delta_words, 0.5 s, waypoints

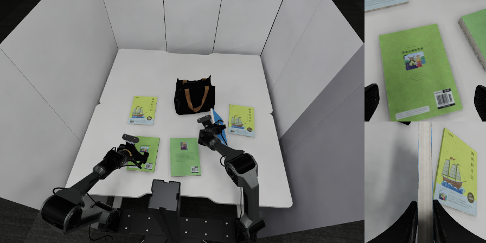R 198 957 599, 39 66 64, 84 -54 5, 13. L -211 920 432, 20 83 53, 94 0 -34, 99. Camera 1084, 1 83 56, 100 -1 0

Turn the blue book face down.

R left 8 down 25 near 4 tipnear 2 cw 1 tipright 2 open 43 L left 1 down 1 near 3 cw 1 tipleft 1 open 1
